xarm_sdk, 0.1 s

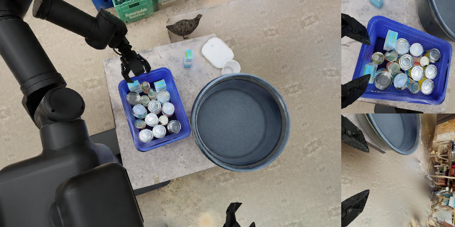R 482 -348 205, 78 19 -59, 25 -97 1, 94. L 187 410 168, 7 -34 -94, -97 -25 1, 79. Camera 239 81 1113, 4 11 -99, 95 -30 1
right.set_servo_cartesian([482.0, -347.6, 204.8, 179.0, -53.5, 15.1])
right.set_gripper_position(849)
left.set_servo_cartesian([187.3, 409.7, 168.4, 179.3, -20.1, -75.5])
left.set_gripper_position(707)

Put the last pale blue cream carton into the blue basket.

right.set_gripper_position(850)
left.set_servo_cartesian([224.7, 417.4, 171.4, 179.9, -20.1, -69.7])
left.set_gripper_position(704)
